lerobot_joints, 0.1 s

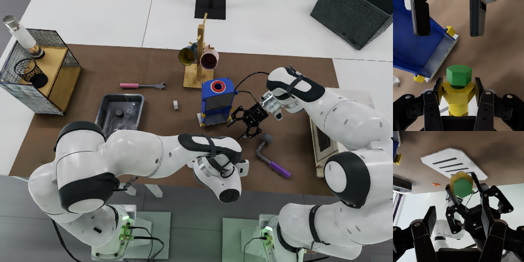R joints -18 6 27 -129 49 99 30, 382 -137 125, -46 70 -55, -74 -64 -19, 65. L joints -30 15 -43 -129 82 125 -84, 351 -93 68, 79 0 -61, -42 -72 -55, 49. Camera -40 12 1045, 41 1 -91, 6 -100 1
{"right_j1.pos": -18.4, "right_j2.pos": 5.9, "right_j3.pos": 27.4, "right_j4.pos": -129.0, "right_j5.pos": 48.6, "right_j6.pos": 98.7, "right_j7.pos": 29.6, "right_grip.pos": 74, "left_j1.pos": -29.5, "left_j2.pos": 14.8, "left_j3.pos": -42.7, "left_j4.pos": -129.5, "left_j5.pos": 82.5, "left_j6.pos": 124.7, "left_j7.pos": -84.4, "left_grip.pos": 56}

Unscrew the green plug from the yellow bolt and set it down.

{"right_j1.pos": -17.8, "right_j2.pos": 5.4, "right_j3.pos": 27.6, "right_j4.pos": -131.7, "right_j5.pos": 49.3, "right_j6.pos": 102.5, "right_j7.pos": 33.3, "right_grip.pos": 74, "left_j1.pos": -29.5, "left_j2.pos": 14.4, "left_j3.pos": -42.8, "left_j4.pos": -129.8, "left_j5.pos": 82.4, "left_j6.pos": 124.9, "left_j7.pos": -84.5, "left_grip.pos": 10}
